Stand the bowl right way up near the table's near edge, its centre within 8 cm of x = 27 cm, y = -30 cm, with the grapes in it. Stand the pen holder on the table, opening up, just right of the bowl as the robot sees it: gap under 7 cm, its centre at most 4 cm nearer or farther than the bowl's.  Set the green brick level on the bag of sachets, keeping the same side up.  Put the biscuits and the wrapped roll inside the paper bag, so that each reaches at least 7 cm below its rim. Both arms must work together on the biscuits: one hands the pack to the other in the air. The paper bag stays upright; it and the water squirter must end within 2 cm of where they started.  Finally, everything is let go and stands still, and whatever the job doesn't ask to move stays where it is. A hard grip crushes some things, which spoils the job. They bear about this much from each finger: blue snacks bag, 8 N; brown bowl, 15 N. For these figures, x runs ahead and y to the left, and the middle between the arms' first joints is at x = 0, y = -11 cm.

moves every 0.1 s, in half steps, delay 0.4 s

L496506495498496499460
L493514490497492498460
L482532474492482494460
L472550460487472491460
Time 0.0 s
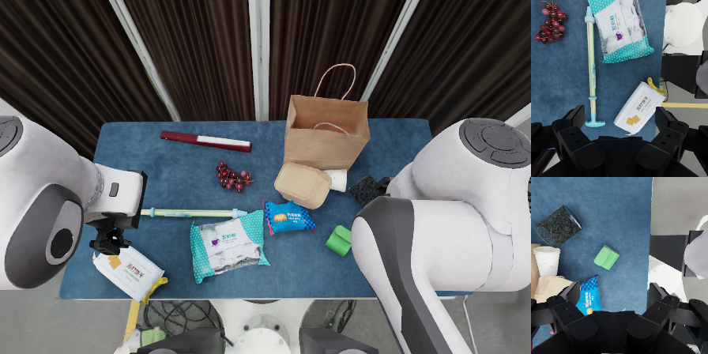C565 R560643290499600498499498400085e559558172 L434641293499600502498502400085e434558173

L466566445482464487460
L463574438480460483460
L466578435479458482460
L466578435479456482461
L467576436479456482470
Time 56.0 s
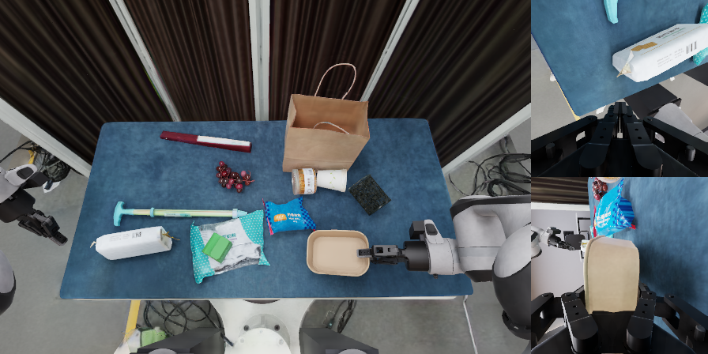C565 R564696284405532505531595495048e585566251 L372680291537582458588454489001e419561248

R506508519507504500505
R506506519509504502500
R504506518509504502500
R504506518507504500500
R502506514506502502500
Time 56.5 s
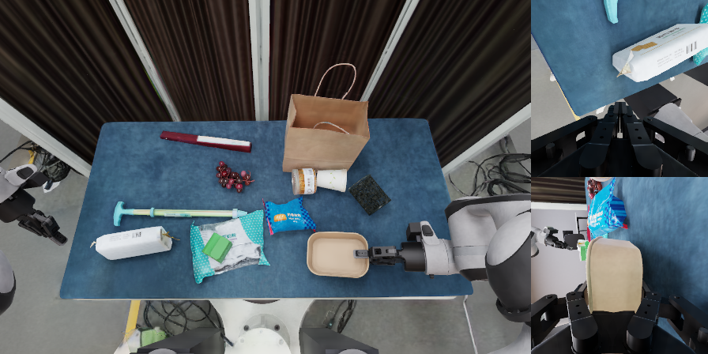C565 R564699284405532505531595495056e586569254 L372680291537582458588454489001e419561248

R500504510
R501502506
hold
R500498500500500497500
R497498500499500494500
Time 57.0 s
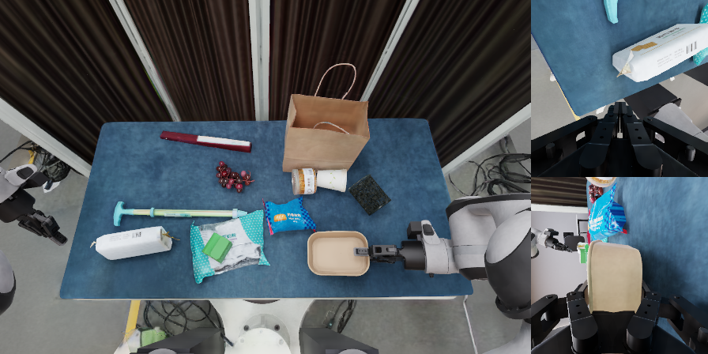C565 R564700286405531507531595497056e586569254 L372680291537582458588454489001e419561248

R496502499499500487500
R493508500498500479500
R488510499497500470500
R484508495496500468500
R480504493496502465500
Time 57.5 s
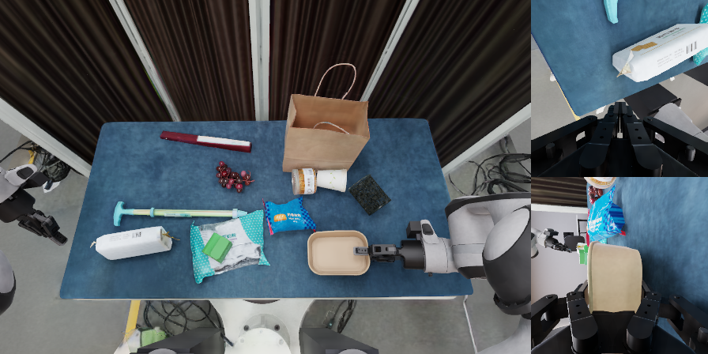C565 R564701286405532507532595498056e586570255 L372680291537582458588454489001e419561248

R482500491493502465500
R493496490494504471500
R503492490495504476500
R515490489496504485500
R522490487495504489500
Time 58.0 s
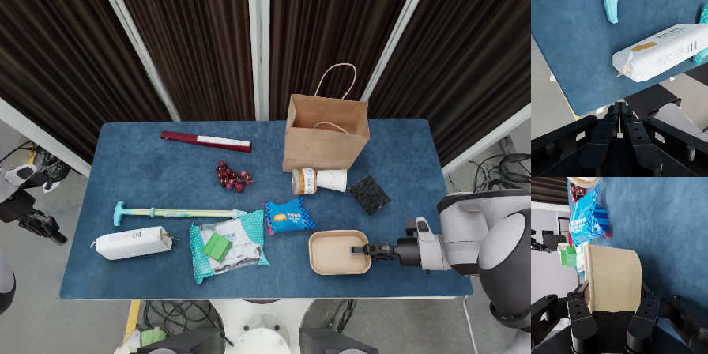C565 R564706287412547506547588498056e582567253 L372680291537582458588454489001e419561248

R523492485496502492500
R526492482495502494500
R526492482495500494500
R526490485496500495500
R527490487496500495500
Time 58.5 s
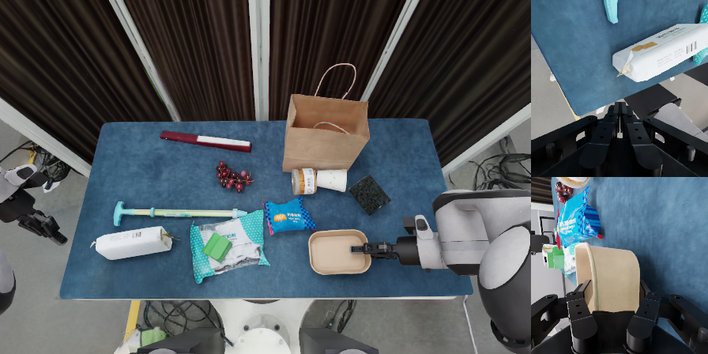C565 R566706288416554507554584497056e580564250 L372680291537582458588454489001e419561248

R524490488496500495500
R521490488495498496500
R515490489
R511490488
R508490489
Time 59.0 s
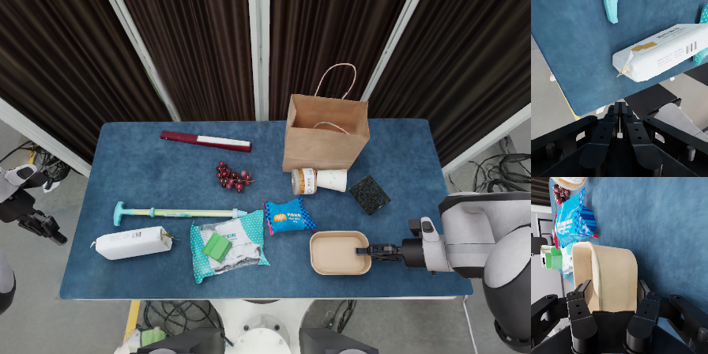C565 R570706287417555508554584497056e581564249 L372680291537582458588454489001e419561248

R507490488
R507490488
R505490489
R506490492
R502490497
R498490499
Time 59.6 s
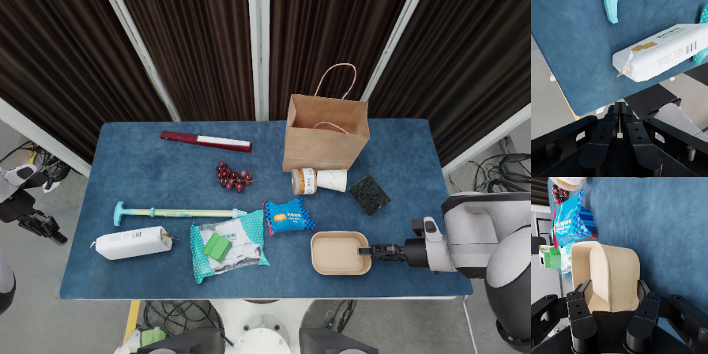C565 R571706286417555507555583497056e581564249 L372680291537582458588454489001e419561248

R497492500
R496496499
R496500499
R495502496
R495504496
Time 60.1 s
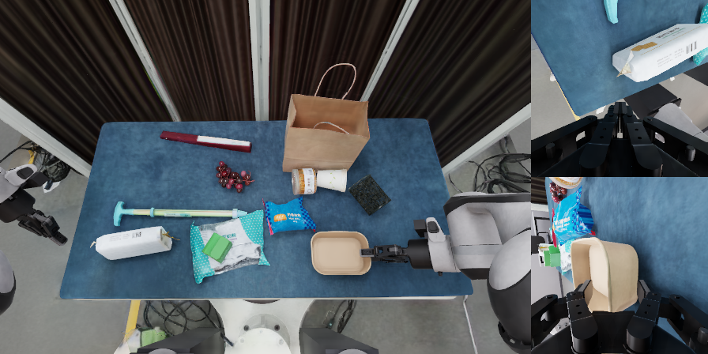C565 R572705286417556506556583495056e581563248 L372680291537582458588454489001e419561248

R495504496
R498502496
hold
hold
hold
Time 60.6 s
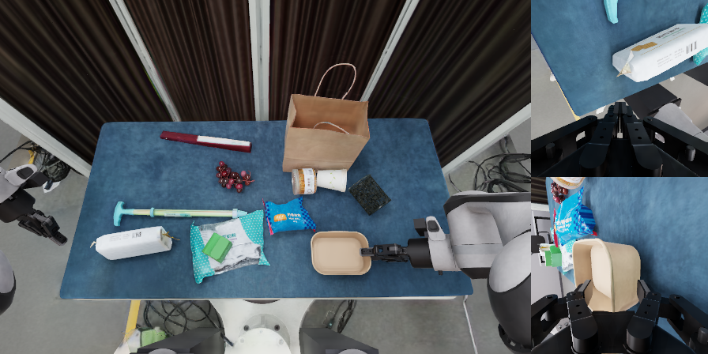C565 R572704286417556506556583495056e581563248 L372680291537582458588454489001e419561248

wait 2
R502490501
R504480501
R509448502
R513420499
R510396500500502497500
R507384500
